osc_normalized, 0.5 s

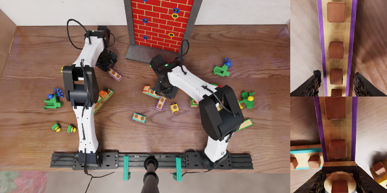R 304 -66 52, -2 0 -100, -40 -91 1, 31. L 460 218 32, -2 0 -100, 78 -63 -1, 36. Camera 0 21 873, 34 1 -94, 0 -100 -1

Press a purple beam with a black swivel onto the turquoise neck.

[-0.011, -0.006, -0.050, -0.011, 0.033, 0.001, 0.57, -0.003, -0.001, -0.022, 0.000, 0.000, 0.000, 0.23]
